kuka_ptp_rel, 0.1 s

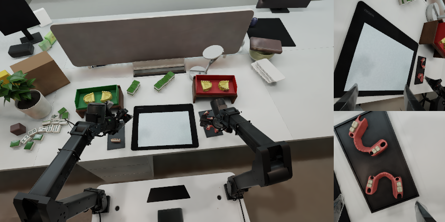R joints 9 85 56 -43 6 27, 313 -275 68, 31 -7 -95, -33 -94 -4, 88. L joints -14 72 60 -37 21 -44, 322 162 187, 49 -50 -71, 21 -72 66, 55. Camera -86 -1 887, 53 -3 -84, -9 -100 -2

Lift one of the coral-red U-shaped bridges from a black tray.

R: PTP_REL {A1 -0.05, A2 1.15, A3 0.89, A4 -0.85, A5 -0.02, A6 0.49}
L: PTP_REL {A1 -0.08, A2 1.25, A3 1.22, A4 -0.62, A5 0.85, A6 -0.62}
L: GRIP(53.8)
